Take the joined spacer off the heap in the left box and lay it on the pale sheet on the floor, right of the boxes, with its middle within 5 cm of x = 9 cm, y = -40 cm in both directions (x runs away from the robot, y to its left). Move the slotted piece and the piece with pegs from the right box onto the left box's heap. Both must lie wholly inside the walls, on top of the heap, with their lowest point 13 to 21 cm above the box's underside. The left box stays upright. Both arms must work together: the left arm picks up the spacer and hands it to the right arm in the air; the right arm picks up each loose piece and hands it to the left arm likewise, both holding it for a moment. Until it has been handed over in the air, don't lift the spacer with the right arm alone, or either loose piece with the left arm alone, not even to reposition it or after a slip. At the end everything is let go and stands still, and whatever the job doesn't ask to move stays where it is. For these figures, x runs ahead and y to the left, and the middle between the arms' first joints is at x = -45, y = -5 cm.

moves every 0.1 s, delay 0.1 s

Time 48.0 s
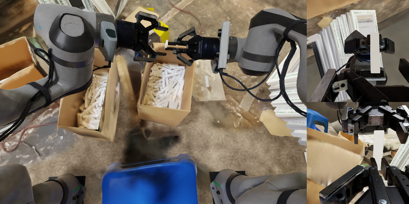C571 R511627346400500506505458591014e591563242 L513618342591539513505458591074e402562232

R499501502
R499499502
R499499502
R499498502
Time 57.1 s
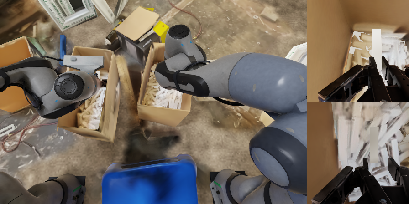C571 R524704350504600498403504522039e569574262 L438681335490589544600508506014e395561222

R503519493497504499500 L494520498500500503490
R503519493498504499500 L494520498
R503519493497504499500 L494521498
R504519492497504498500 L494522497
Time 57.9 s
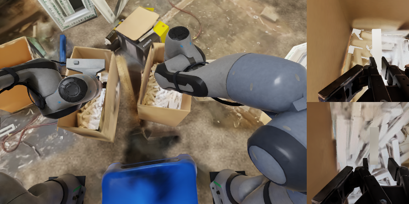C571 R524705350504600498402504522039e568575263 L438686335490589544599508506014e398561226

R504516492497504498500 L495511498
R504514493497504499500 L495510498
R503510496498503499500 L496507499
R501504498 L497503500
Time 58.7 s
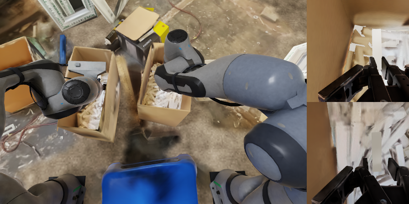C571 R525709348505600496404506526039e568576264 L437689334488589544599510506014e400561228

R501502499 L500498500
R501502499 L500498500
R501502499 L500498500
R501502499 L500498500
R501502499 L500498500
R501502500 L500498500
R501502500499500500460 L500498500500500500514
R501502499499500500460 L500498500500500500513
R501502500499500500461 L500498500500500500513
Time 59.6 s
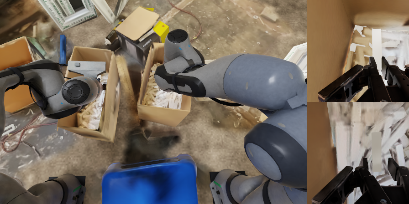C571 R525709348505600496404506526031e568576264 L437689334488589544599510506017e400561228

R502500499499500500476 L500498500500500500507
R502500499499500500486
R502500499499500499486
R502500499499500499486
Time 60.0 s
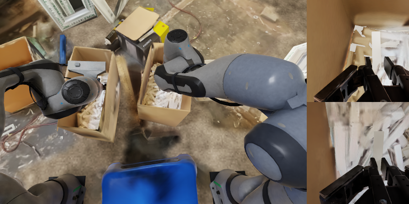C571 R524709348505600496404505526014e568576264 L437689334488589544599510506028e400561228

R502500499
R502500499
R502500499
R502500499
R502492499 L499493499
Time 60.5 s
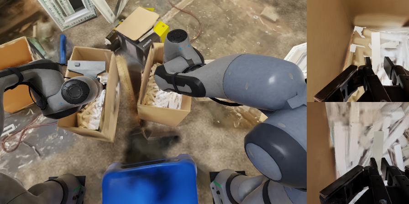C571 R524709348505600496404505526014e568576264 L437689334488589544599510506028e399561227

R502485500 L499485499
R501467501 L499468499
R500450503 L500452499
R498430505503499501490 L501438498
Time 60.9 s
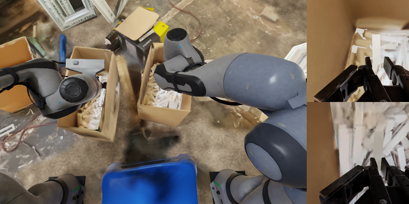C571 R525707347506600493404508526014e568575263 L436685335488589544599510507028e397561224

R497415505504499502490 L501429497
R498430504504499502490 L501448496
R499430502503500503490 L501447496
R500431502502500503490 L502446497
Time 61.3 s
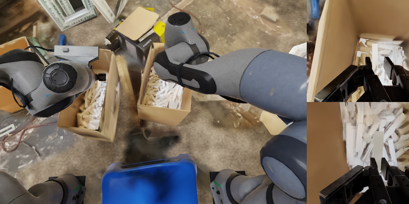C571 R525690347506600493404508526014e572571258 L436666335487588545599510507028e389562213

R501429503501502507490 L503438498496500497500
R500426503500504511490 L505431500495499495500
R500428501497506517490 L506430500492497490505
R500431499495507522490 L507432500490496487505
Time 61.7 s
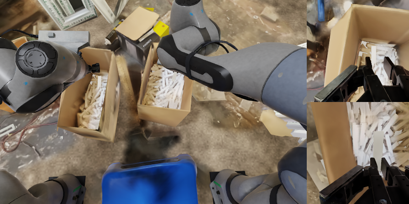C571 R527674348503600492405505530014e576568252 L436647334490590543599507509028e382563207

R499437499494508525490 L512443501488494483509
R498442500494508527490 L516453503487493481500
R494450500495508527490 L525468505486492480507
R491455500495508527490 L531478507486492480500
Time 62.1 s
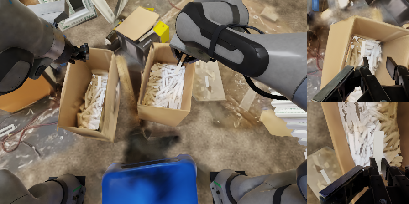C571 R529660347481597484410489542014e582566249 L437629333504594533598490517036e378564206

R488461500495508527490 L536486510485492480505
R486464500495508527490 L538490513485492481500
R486466500496509527490 L539492516485491482505
R487467500496509527490 L539492517486491482500
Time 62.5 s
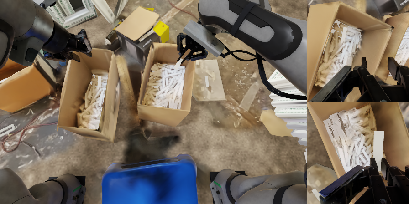C571 R527653347458588479420474554014e585565248 L446624332524595520591471529041e378564210

R488469499497510527490 L539492516486490482506
R489470498497510527490 L539491516486490481500
R490470498497510527490 L538491515485489481506
R491469497497511527490 L538490515485489481500
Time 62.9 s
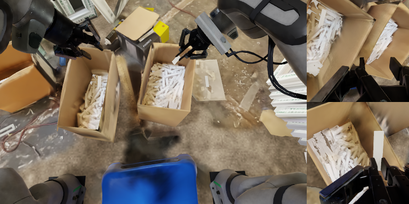C571 R524648347436574477434463565014e587565249 L456620334543590510580457541047e381563216

R492467497497511527490 L538490515485488482506
R492467497497512527490 L538490515485488482500
R493466497498512527490 L538491515485488482505
R493466497498513527490 L537491515485488481500
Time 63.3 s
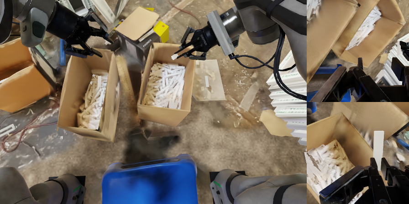C571 R522643347419555480452457576014e588565249 L465617335561579503565448555053e383563220

R494466497498513526490 L537491516485488481505
R495466497498513526490 L537492517485488482500
R496466497498514526490 L537492518485487482506
R497466497498514526490 L537493518485487482500
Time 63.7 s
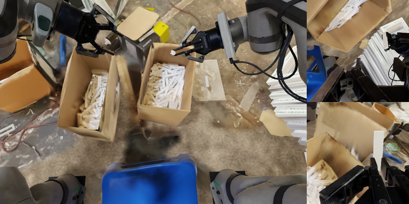C571 R519639347407533486471455585014e589565248 L475612335577564498547444568058e385562223

R497467497498514524490 L535499518486488484506
R496467498498514523490 L532506517488488486500
R493469499500513520490 L532513515487488486508
R490471499501512517490 L534517514487487484505
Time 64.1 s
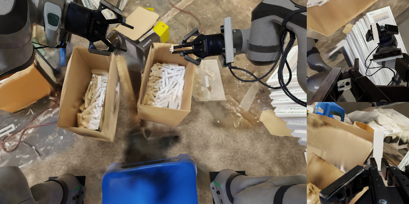C571 R517634347401511495491459591014e590565248 L485609337588547498530447579064e388562226

R483476499503510512490 L535519513487488484510
R476478499504508508490 L535521513489489485505
R481481499505506505490 L535522513492490489505
R488483501505506503490 L535522514494491493500
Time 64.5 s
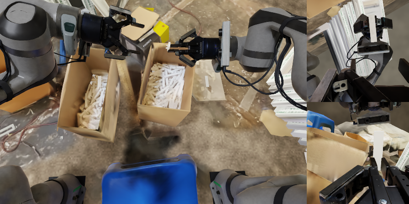C571 R512631346400500499500462593014e589565248 L495610338596529501513455588074e391562229

R496485502505506502490 L525519513497493497500
R500485504506506502490 L523518513499495500500
R501485504506506502490 L521517514500496501500
R501485504506506502490 L522516514501496502500
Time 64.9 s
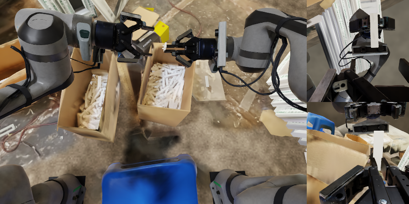C571 R510631346400499499500462592014e589565247 L502613338597523503507459591074e396562231

R501488502504505501490 L519515515501496502500
R500491499503504500490 L519514515501496503500
R500495498 L517513516502496503500
R500498498 L517513516502496503500
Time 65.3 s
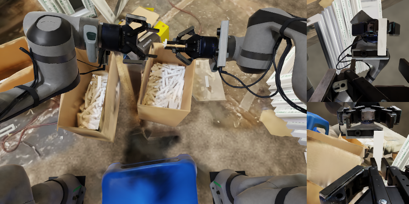C571 R510627347400498504505458591014e590564245 L506614338597523503507459591074e398562232

L517513516502496502500
R501503502 L517514516502497502500
R500503503 L517515516502497503500
R500502503 L516514516501497503500
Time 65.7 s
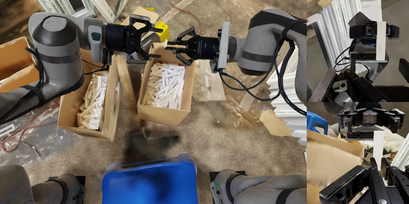C571 R510627346400498505505458590014e590563243 L509615338597523503507459591074e400562232

R499502503 L513513515501497503500
R499502503 L510512515501496502500
R499502503 L508511514501496502500
R499502503 L507511514501496502500
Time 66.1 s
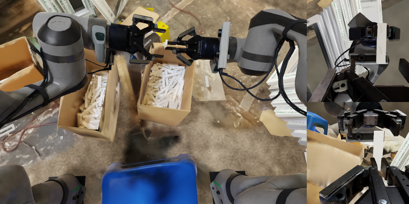C571 R511627346400498505506458590014e590563243 L511615339597523503507459591074e402562233

R499502503 L507511513501497502500
R499501503 L507510511501497502500
R499500502 L505508509
R499498502 L503505506
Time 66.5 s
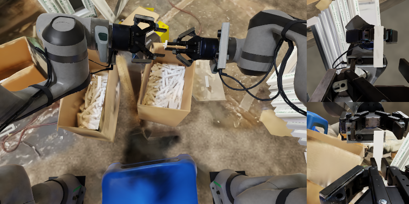C571 R511628346400498505505458591014e590563243 L512617341597524505505459591074e404563234

R499498502 L500501503
R500498501 L498498501
L497497499
L497497499
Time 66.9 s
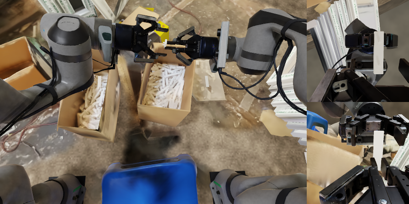C571 R510627347400498505505458590014e590563244 L513619342597525506505458591074e406563235

L497498498
L497498498
L497498497
L498498497
L499498496
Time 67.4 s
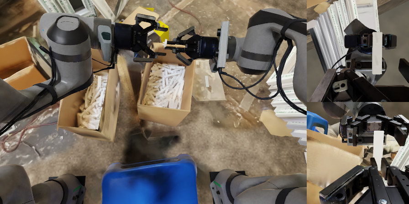C571 R510627347400498505505458590014e590563244 L513618343597525507504458591074e406563235

L499498496
L499498496
L499499496
L499500496
L499501497
L499502497
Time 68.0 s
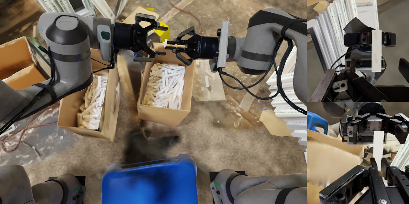C571 R510627347400498505505458590014e590563244 L513618342597525507504458591074e406563235

L499502498
hold
hold
hold
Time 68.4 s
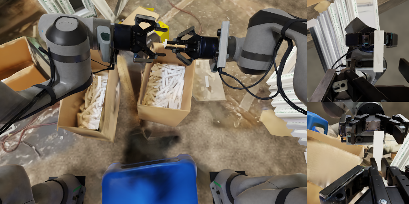C571 R510627347400498505505458590014e590563244 L512618342597525507504459591074e405563234

hold
L500500500501501500460
L500500500501501500460
L500500500501501500460
L500500500500500501460
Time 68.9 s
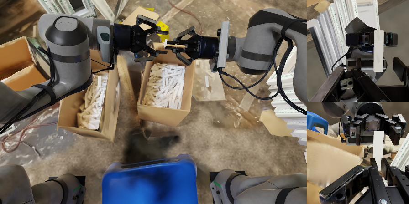C571 R510627347400498505505458590014e590563244 L512618342597525506505458591049e405563234

L500500500500500501460
L500500500500500501466
L500500501500500501480
L500501500500500501486
